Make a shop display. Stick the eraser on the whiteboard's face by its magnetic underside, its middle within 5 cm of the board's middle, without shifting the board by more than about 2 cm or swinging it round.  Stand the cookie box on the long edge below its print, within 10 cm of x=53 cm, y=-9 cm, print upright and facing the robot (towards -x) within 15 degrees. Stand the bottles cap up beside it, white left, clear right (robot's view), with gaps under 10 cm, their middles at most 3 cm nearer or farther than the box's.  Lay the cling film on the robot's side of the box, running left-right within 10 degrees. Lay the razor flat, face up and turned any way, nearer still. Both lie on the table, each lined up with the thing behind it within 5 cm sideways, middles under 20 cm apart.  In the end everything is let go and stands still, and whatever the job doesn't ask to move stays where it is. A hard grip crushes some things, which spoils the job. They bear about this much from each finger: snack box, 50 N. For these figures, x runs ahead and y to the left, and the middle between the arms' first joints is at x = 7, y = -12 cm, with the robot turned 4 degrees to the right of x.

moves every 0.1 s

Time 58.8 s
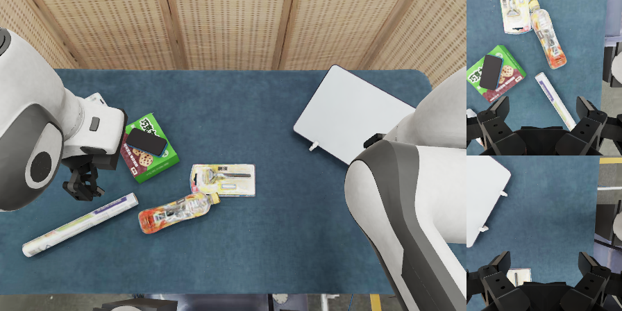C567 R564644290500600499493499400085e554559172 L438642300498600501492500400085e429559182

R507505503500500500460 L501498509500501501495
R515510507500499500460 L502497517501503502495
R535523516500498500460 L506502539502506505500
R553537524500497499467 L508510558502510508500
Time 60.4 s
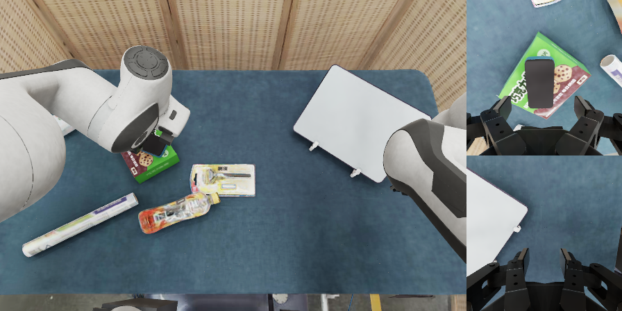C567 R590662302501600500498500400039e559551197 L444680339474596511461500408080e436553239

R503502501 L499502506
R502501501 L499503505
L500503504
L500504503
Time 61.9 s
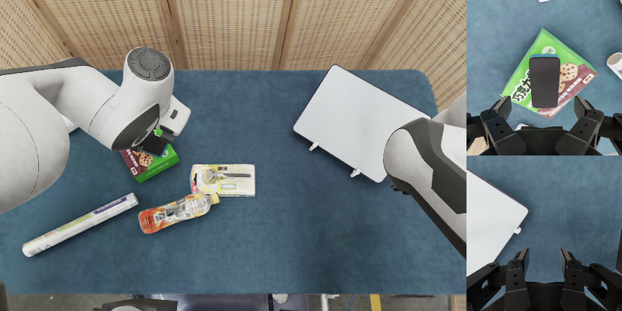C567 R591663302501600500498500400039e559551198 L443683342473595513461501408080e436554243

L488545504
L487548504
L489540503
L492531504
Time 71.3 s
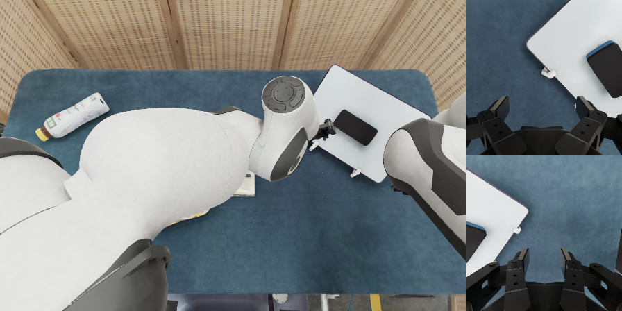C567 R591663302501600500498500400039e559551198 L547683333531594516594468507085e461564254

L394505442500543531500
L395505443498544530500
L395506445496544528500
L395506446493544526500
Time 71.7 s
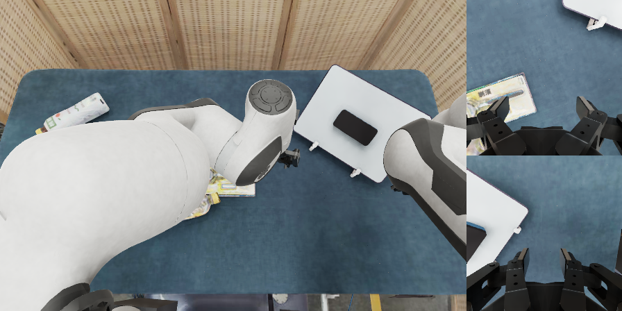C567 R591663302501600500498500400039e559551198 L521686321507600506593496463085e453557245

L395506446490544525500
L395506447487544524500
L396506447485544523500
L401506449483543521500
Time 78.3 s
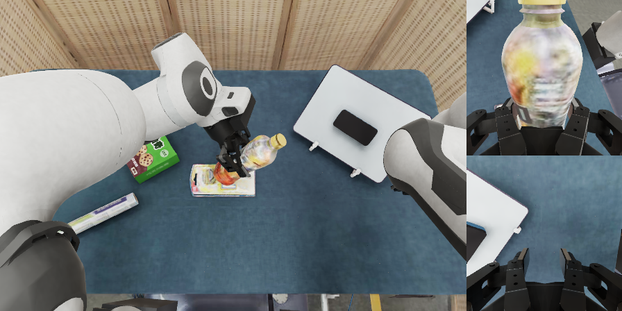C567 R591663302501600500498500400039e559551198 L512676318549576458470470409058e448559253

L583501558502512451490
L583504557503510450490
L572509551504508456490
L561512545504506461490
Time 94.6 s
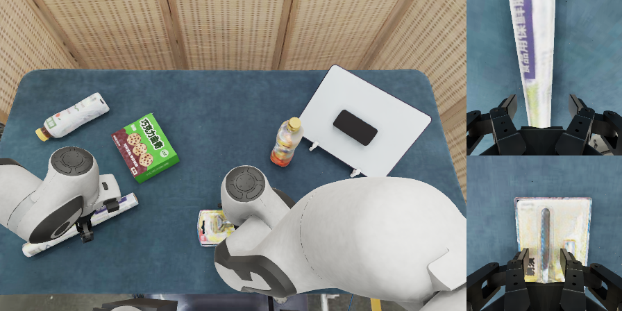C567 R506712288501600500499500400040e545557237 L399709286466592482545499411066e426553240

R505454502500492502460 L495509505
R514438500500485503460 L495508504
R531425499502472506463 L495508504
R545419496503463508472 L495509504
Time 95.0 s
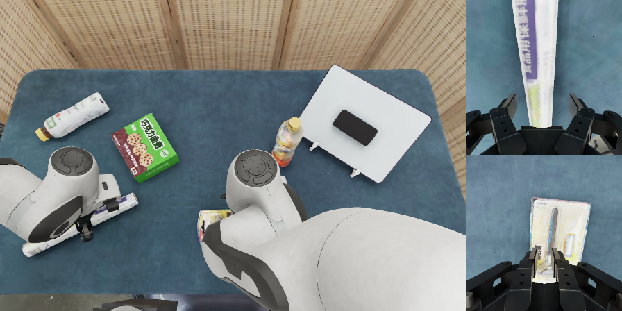C567 R506700291497600500508500400018e547553224 L398710287465592483545500411066e425553240

R558418491505455510481e539495383 L496508503501499500460
R564419488506450513491e545504386 L498507502501499500460
R568425485508448515500e546513394 L499504502500500500460
R568431483509446516500e544519405 L500502501500500500460
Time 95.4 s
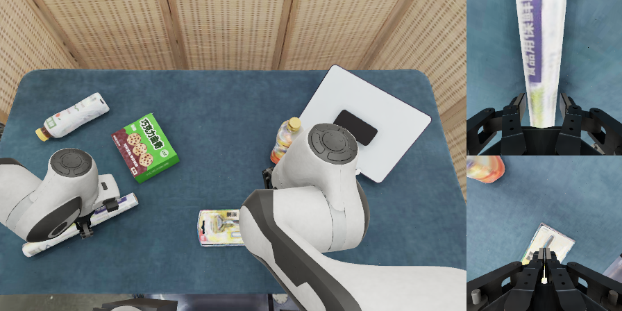C567 R527677293487599502553508415001e557551197 L397712287466592483546500411040e424554244

R571445482511446517500 L500500501500500500460
R574458483512446516499 L500498500500500500465
R577480484514448515499 L500494500500500500472
R578497486515449514499 L500489500500500500472
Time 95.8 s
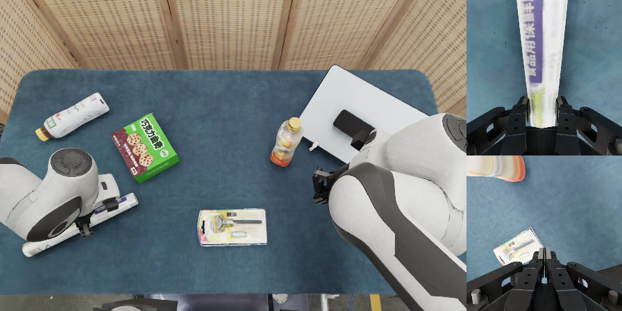C567 R552666291472596504584527453001e568555181 L397712287466592483546501411028e425554243

R570514488516451514499 L505477501500501500472
R564524491516454513499 L510465502
R547523494512463510499 L529458506500505500490
R533520499509471507499 L548456508500508500490
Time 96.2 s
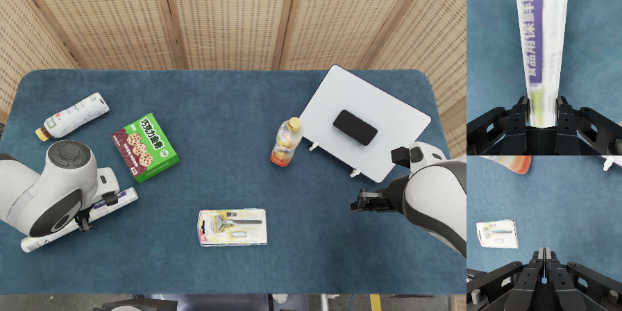C567 R571673288459591505591541493001e574556183 L399707291466593484545501411028e427553239

R516511503505480503499 L572462509500511499490
R504504504503486502499 L587469508499513499490
R498499504502491501499 L594476507498514499490
R496496504501493502499 L594481508498514500490
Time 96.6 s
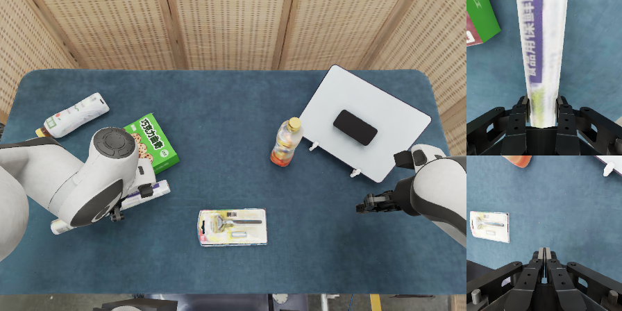C567 R575676288458591503591542503001e576555188 L424700297465593490534502406028e433551231

R497495503501495502499 L591484510498513500490
R497495502501496502499 L589486514498512501490
R497496501501497502499 L589490516497511501490
R496497500500498503499 L590494517497511501490
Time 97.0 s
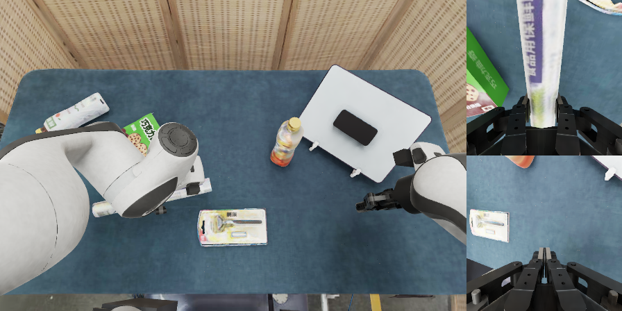C567 R575675288458591503591542507001e576555189 L451696302464593497520504402028e439552233

R496497500 L591498517496511502490
R497498500 L591501517496511502490
L591504517495510502490
L590506517495510502490
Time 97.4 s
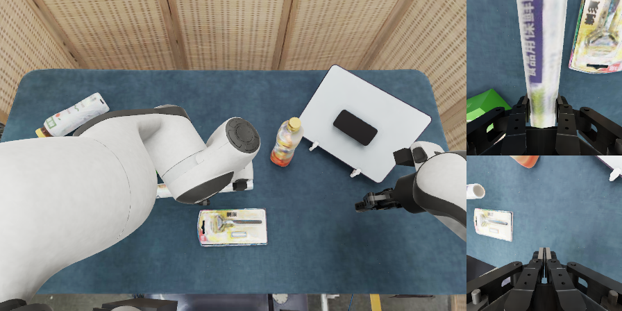C567 R574675289456590502590544508001e576555189 L478696308464593502506504400028e447555242

L576512514495508502490
L564517512496506503490
L540522507497504503490
L521525504498502504490
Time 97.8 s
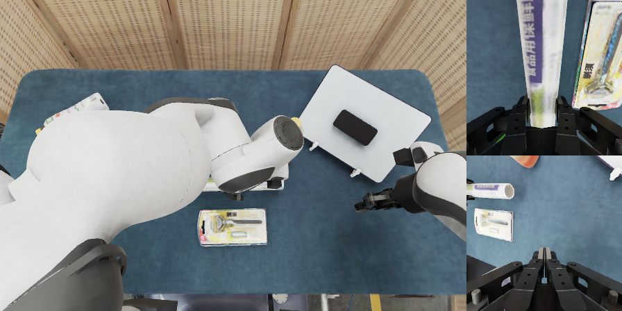C567 R574675288456590502590544507001e576555189 L496701312465594502500502400028e454561253

L508520501498501504490
L503513500499501503490
L502503501
L502496501
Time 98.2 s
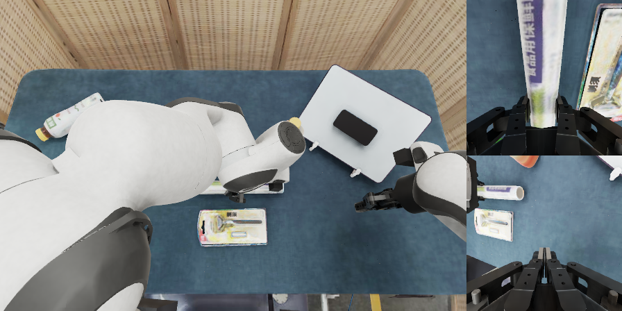C567 R574675288456590502590544507001e576555189 L497709312463593500500500400028e457565259

L502492501
L502491500
L502491499
L502491499
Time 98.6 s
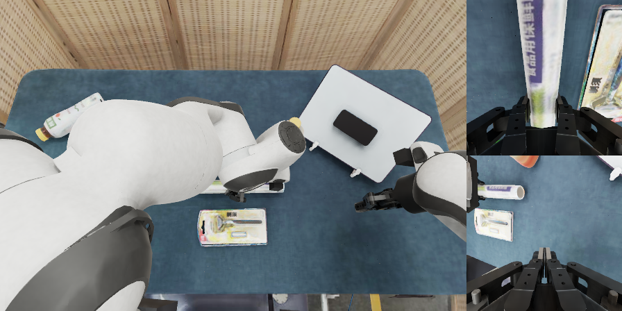C567 R574675288456590502590544507001e576555189 L497709312463593500500500400028e458566260

L501491499
L500492499
L498493498
L497494498
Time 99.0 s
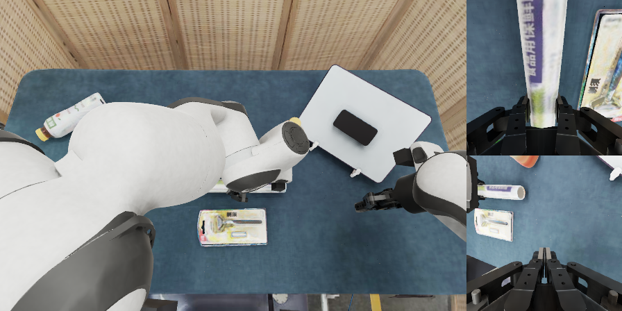C567 R574675288456590502590544507001e576555189 L499708312462593502499501400028e458565259

L496496498
L497498498
L498500498
L498501497
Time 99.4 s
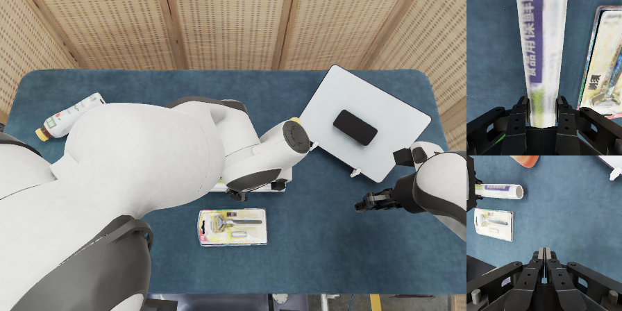C567 R574675288456590502590544507001e576555189 L498707313462592502499501400028e458565258

L499501497
L499501497
L500501498
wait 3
L501503500
L501507500
L501510500
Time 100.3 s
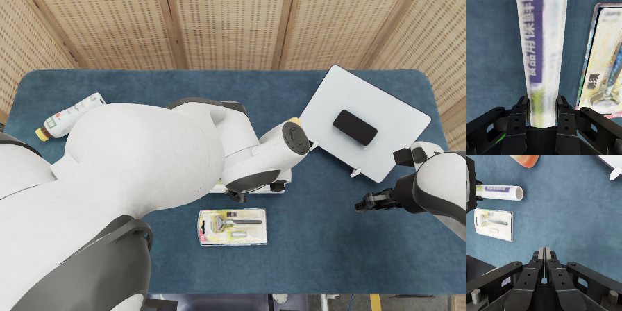C567 R574675288456590502590544507001e576555189 L497707312461592501499501400028e458565258

L501513500
L502513501
L503512502
L504511503500500499538
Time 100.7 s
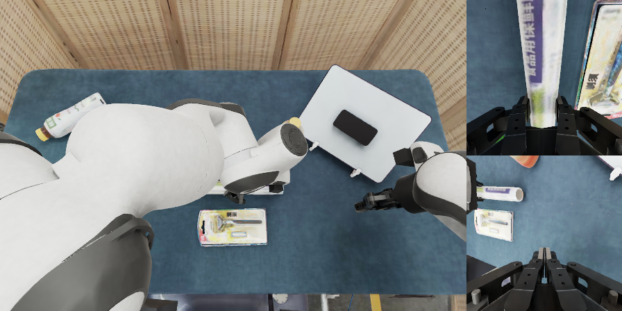C567 R574675288456590502590544507001e576555189 L497708311461592501499500400028e458565258

L504510503500500499538
L504509503500500499538
L504509503500500499530
L503507503500500500521
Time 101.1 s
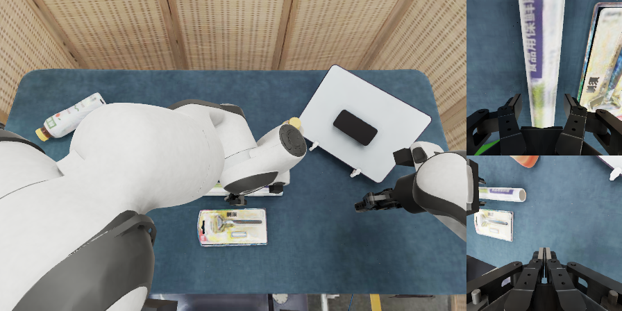C567 R574675288456590502590544507001e576555189 L497710311462593500499500400058e458566259

L502505503501500500512
L503500504
L504495504
R494496502498504500499 L507483504
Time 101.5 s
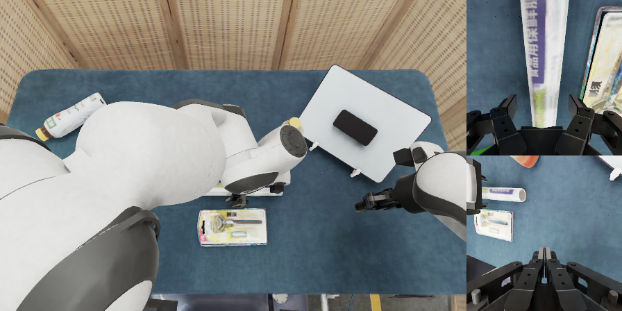C567 R574675288456590502590544507001e576555189 L498711312463593501499501400066e459566260

R488493504496509500499 L508473503
R472484509490520500499 L498465510496502498460
R458476514486529499499 L487459516493504495460
R444471518481538499499 L464463529488508490460
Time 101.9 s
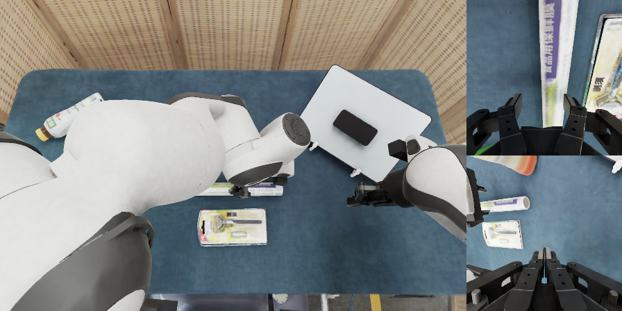C567 R566671292456590503589544485001e574554189 L499705317465594501496499400049e457565259

R437469519478543500499 L444469541485510486460
R433471519476547500499 L429476549483512483460
R432474520476548500499 L425482553482513480465
R431480521475549500499 L429486553483514477475
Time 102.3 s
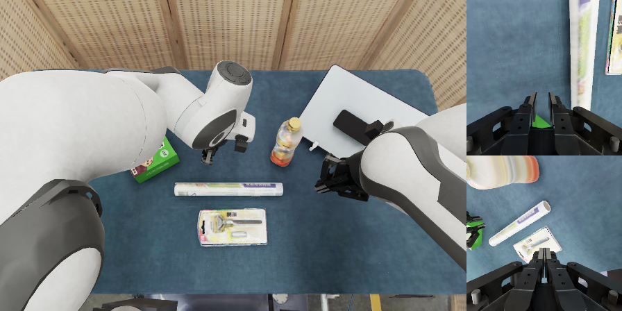C567 R546663298456590503570536438001e569553190 L479698333479597489485485402011e446563260

R430486522475549500499 L434487553484515476484
R431495525475549499499 L438489553485516476493
R431502528475549499499 L441491554485516475500
R430510529475549499499 L443492557486516474500
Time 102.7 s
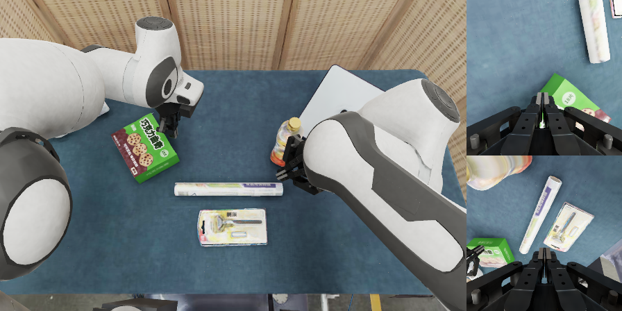C567 R525659303456590502530517406001e564552195 L456695349497597477468477408001e435567268

R430515530475550499499 L443492559487516473500
R430522531474550499499 L446492559488515472499
R431526531475550499499 L450492559490514472499
R431531532475549499499 L464493550492511476499
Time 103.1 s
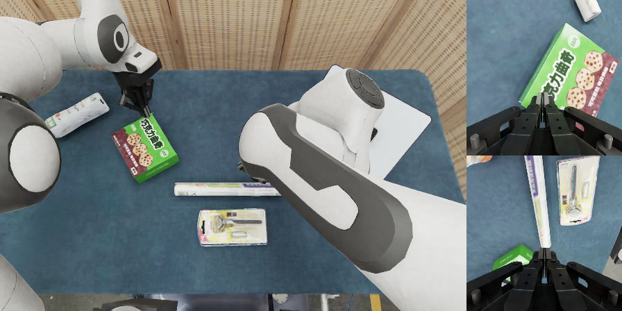C567 R506662309456590502487495401001e558550206 L438693363511594467453475415001e425577279

R432535532475549499499 L476494541494508480499
R432539531475550500499 L493494527497506485499
R433542531475550500499 L505493517498504489499
R434546530476550500499 L510490510499503491499
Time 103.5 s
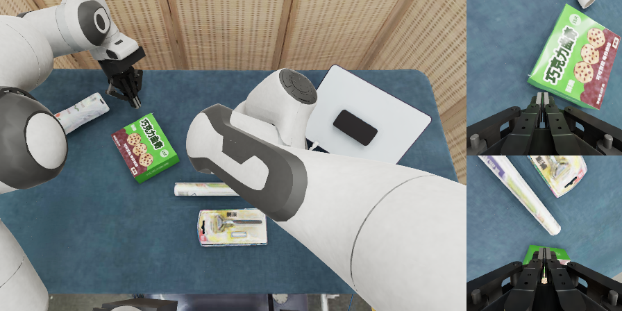C567 R485672317457590500438470428001e548553225 L430695372520590462446477419001e420589287

R435548530476550500499 L511487505499503492499
R438549529477548500499 L509486503500502493499
R441548528478546501499 L508487502500502493499
R453540524483536501499 L506489502500501494499
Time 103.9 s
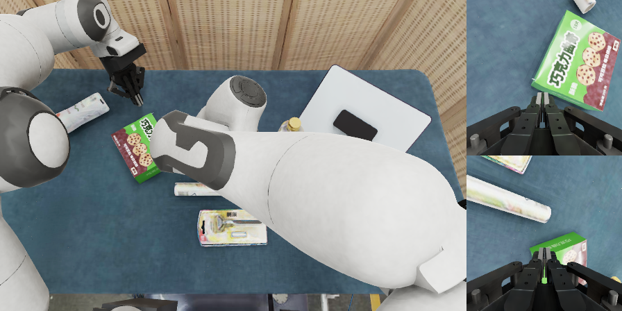C567 R468685323457590499414459471001e539559240 L432693373523589461444479420001e420590288

R464531520488528501499 L503493501500501496499
R478519516493518501499 L500497500
R487509512497511500499
R493502509499506500499 L500502499
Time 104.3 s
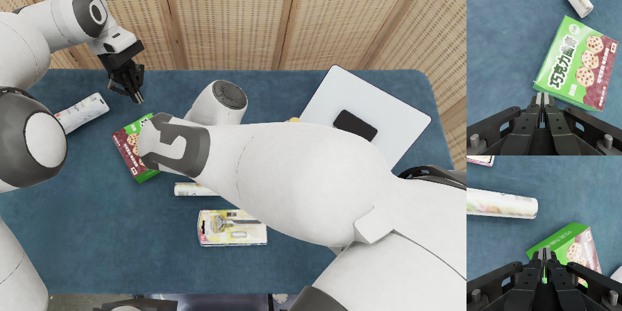C567 R462691326457590499410457490001e534564247 L432691373525589461443481420001e419590288

R495500507500504500499 L500502499
R497500505
R497501504
R498502503
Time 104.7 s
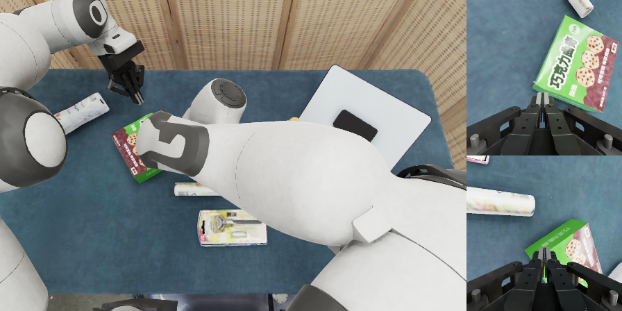C567 R461691327456590500410456492001e534564247 L432692373525588460443480420001e419590288

R498502502
R499502502
hold
hold
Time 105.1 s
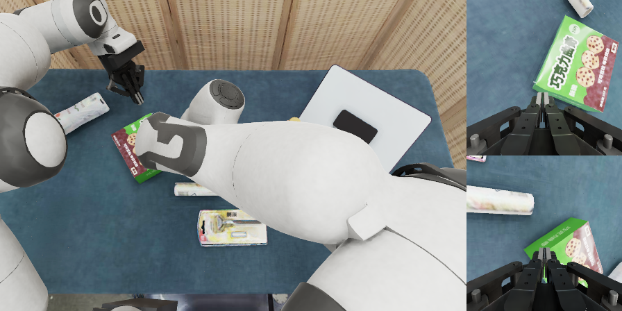C567 R461691327456590500410457493001e533565248 L432692373525588460443480420001e419590288

hold
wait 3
R501503499 L500503500
R500507499 L499507500
R500520499 L499520500
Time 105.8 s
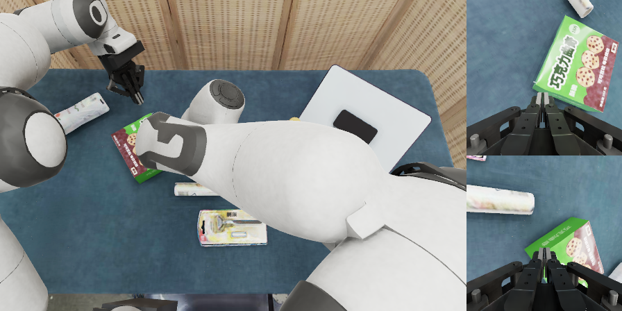C567 R461692327457590500410457493001e533565248 L432692373525588460443481420001e419591288

R500531500 L499532500
R499540500 L499543500
R497544500 L499549499
R495538502501498502499 L499544497
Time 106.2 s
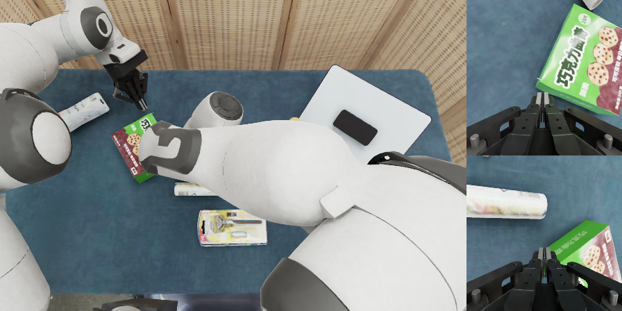C567 R462701327459591500409459494001e530569252 L433701373526588461444481420001e418594290

R494530504501498503499 L499535497
R492518508501498503499 L500522494
R491509511501498503499 L501513492
R490502513501498503499 L503506490501502502499
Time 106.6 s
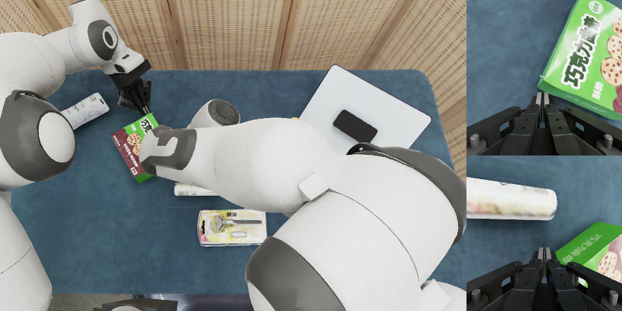C567 R461709328459591500409459494001e528574257 L433709372527588460444481419001e418597292

R490499513501498503499 L504503488501502502499
R492499511500498503499 L504501488501502502499
R494500508 L503499489
R496500505 L502498490
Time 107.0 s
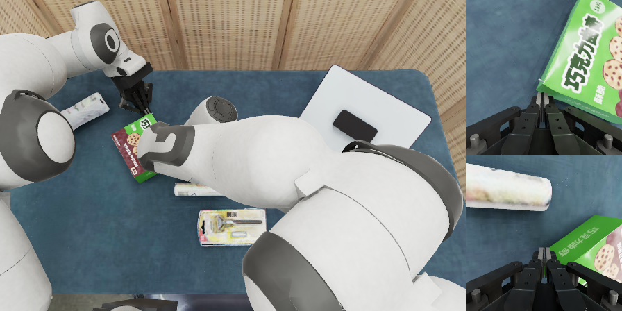C567 R459709330458591501410458494001e527575258 L434710371527588461444481419001e418596291

R497500504 L502498490
R497499504 L502498491
R497499504 L502498491
R497499504 L502498491
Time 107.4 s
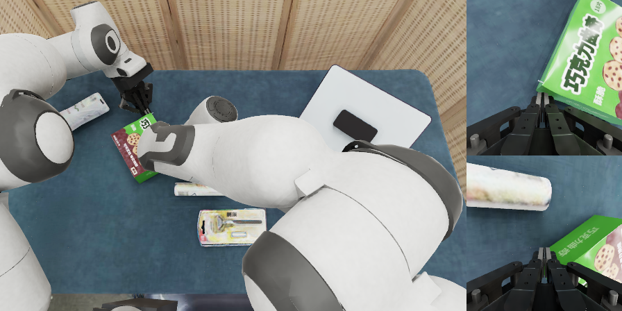C567 R459709331458591501410458494001e527575258 L434710371526588462444481419001e418596291

R497499504 L501498491
R497499504 L501499491
R497499504 L501500492
R497499504 L501501492
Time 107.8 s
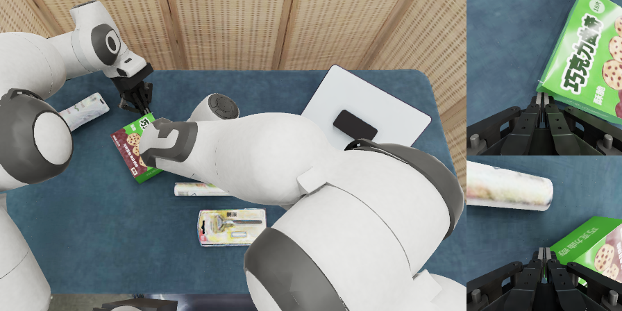C567 R459709331457590499410457492001e528575259 L434709370525589463444482419001e419594290

R497499504 L502502492
R496499504 L502502492
R496499504 L502502492
R497499504 L502502492
R497499504 L502502492
R497499504 L502502492
R497499504 L502502492
R496494505 L503497491
R495489506 L503491490
R495476505 L503478490
R496463505 L504467490
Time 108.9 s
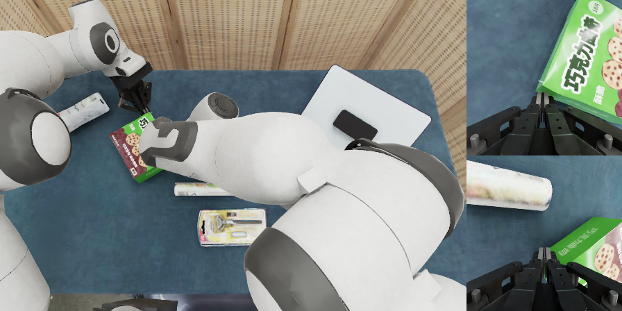C567 R459709331457590498410457492001e528575259 L434708370525590463444482419001e419593289

R497448504 L504455489497501500499
R498437503 L505447488496500499499
R499431502502503500499 L506444486496500499499
R501429499502504499499 L507445484495499498499
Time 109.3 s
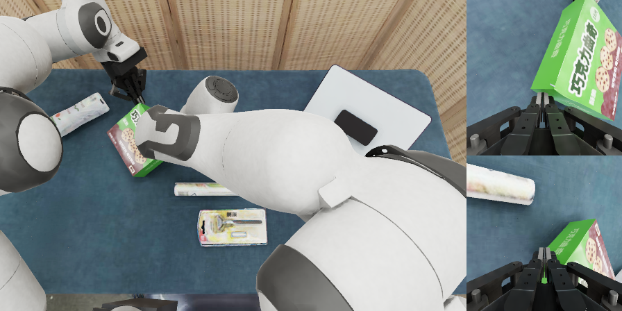C567 R458698332456590497411456489001e530571255 L433695372523591465443484419001e420586285

R509435499502501499499 L512452481494496498499
R517442499502498499499 L517458479494492497499
R535456504502491499499 L526472476494484496499
R549469508502485500499 L533482473494478496499
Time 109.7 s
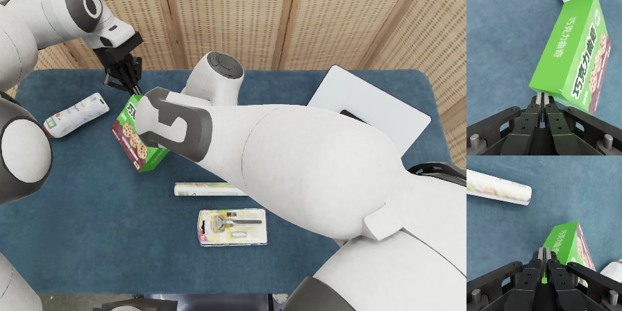C567 R462683332457590493412456483001e535564248 L435680370525591467449484415001e421578280

R561479513502479500499 L539491470494472496499
R566485517502475501499 L543496469495469497499
R564487519502473501499 L546497469496468497499
R558488519502471501499 L547496471497467498499
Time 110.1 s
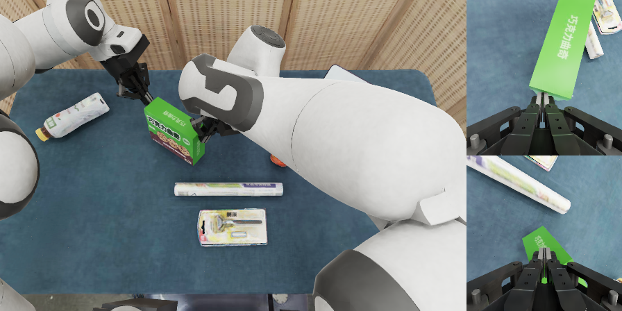C567 R484680337460590484419457461001e542563249 L445680363536589473474482405001e423571273

R552490518501470501499 L548494473498467498499
R547494517500470501499 L549493475499467499499
R544496517500469501499 L549492476499467499499
R543498518499469501499 L551492477499467499499
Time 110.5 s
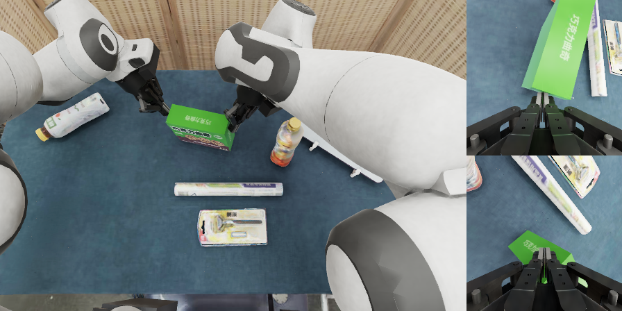C567 R501678342466590475432458440001e545565254 L456680357543589483501481402001e427564264

R539499517499471501499 L550493479500468500499
R535500516499472501499 L548495481500470500499
R524506511499478501499 L539500486500476500499
R513511506498484500499 L530505492500482499499
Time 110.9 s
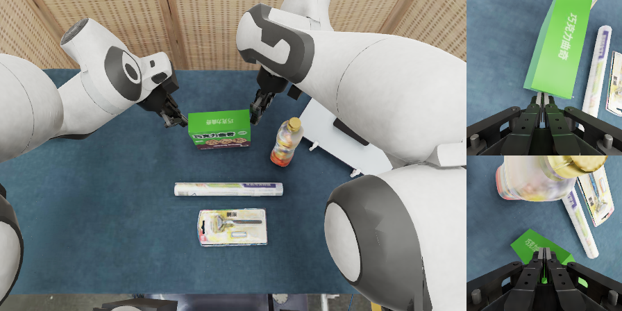C567 R516680349474591467453458423001e548571262 L469681348545589495529480407001e432558254

R502515499498490500499 L519510499501488499499
R496517494498494500499 L513513505501492498499
R493515489498497500499 L510512507501495498499
R493512486 L510510508501496498499
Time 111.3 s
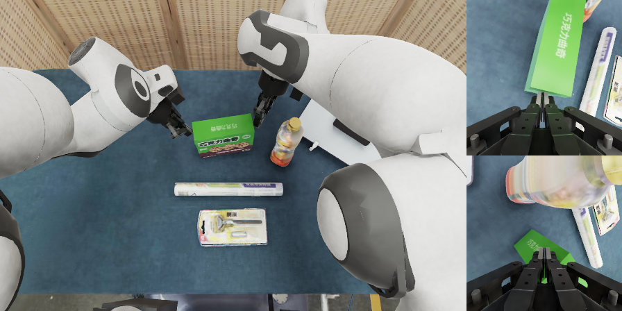C567 R518686349476590464457457421001e548575265 L471686344544590498536480409001e434558253

R493507483 L510508506501498498499
R493505478 L510507501501498498499
R493504473 L510506496
R492504467 L510504493
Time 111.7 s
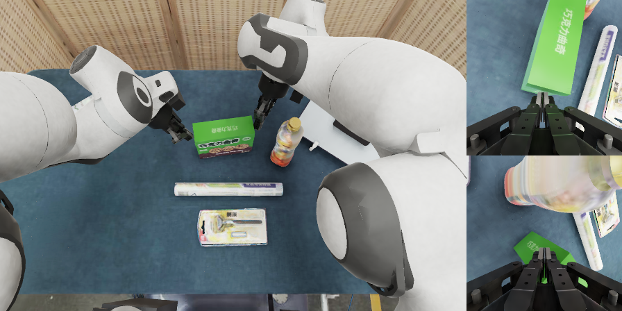C567 R518687348476590463458456421001e548574265 L471688341545589498537479410001e434557253

R492503466 L509501494
R492502467 L508498497
R492501475 L507496506503500498499
R493500482 L506496513503500498499
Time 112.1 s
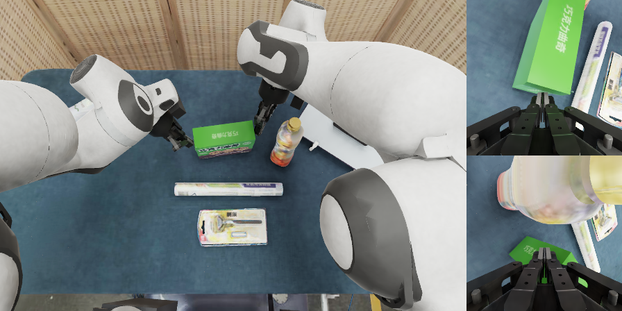C567 R518688344476590463458456421001e548573264 L471689337545589498537479409001e434557251

R494500488 L505495519503500498499
R494500491 L505496521502499498499
R494500491 L505496521
R494500490 L505496521
R494500490 L505496521
R494500490 L505496521
